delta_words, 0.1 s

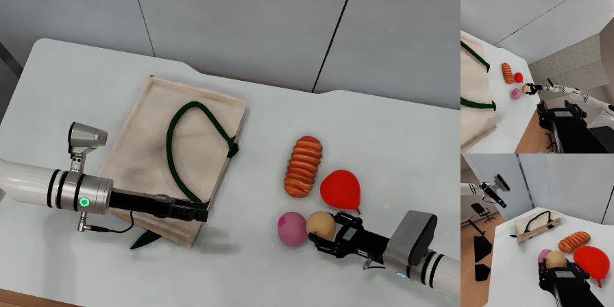R 185 856 152, -70 57 42, 64 26 72, 56. L -51 674 146, 97 21 -12, 15 -92 -37, 63. Camera 932, 0 94 34, 100 0 0

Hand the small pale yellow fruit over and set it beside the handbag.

R left 20 up 45 near 4 tipaway 8 ccw 6 tipright 1 close 40 L right 0
